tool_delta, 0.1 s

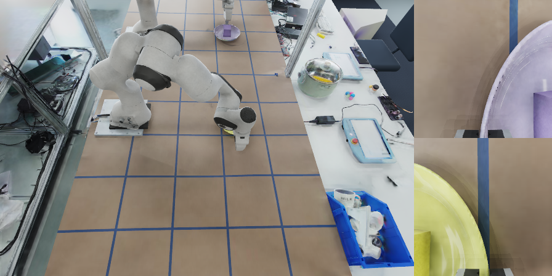R 189 983 646, 0 96 29, 2 29 -96, 7. L 182 979 1660, 0 92 -38, 2 -38 -92, 6. Camera 1010, 3 85 53, 100 -3 0

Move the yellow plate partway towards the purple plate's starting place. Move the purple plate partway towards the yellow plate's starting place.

R499493477523500500493 L497515470493500500494
